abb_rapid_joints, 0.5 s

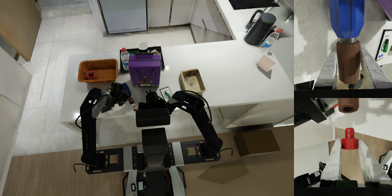R joints 49 128 -52 -36 14 59, 290 76 88, 28 73 -62, 4 -66 -75, 27. L joints -25 123 -53 -19 -13 -56, 384 119 67, 42 -46 -78, 33 -72 61, 34. Camera -141 27 1065, 46 -3 -89, -10 -100 -2
T_ROB_R: MoveAbsJ [49.4,127.6,-52.0,-36.2,13.6,59.3], vmax, fine, tool0;
T_ROB_R: g_MoveTo 27.2;
T_ROB_L: MoveAbsJ [-24.6,123.0,-52.5,-19.2,-13.2,-55.8], vmax, fine, tool0;
T_ROB_L: g_MoveTo 34.0;

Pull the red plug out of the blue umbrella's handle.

T_ROB_R: MoveAbsJ [44.2,122.7,-52.9,-18.4,-1.1,32.1], vmax, fine, tool0;
T_ROB_R: g_MoveTo 0.0;
T_ROB_L: MoveAbsJ [-36.9,125.9,-55.4,-17.3,28.1,-72.2], vmax, fine, tool0;
T_ROB_L: g_MoveTo 0.0;
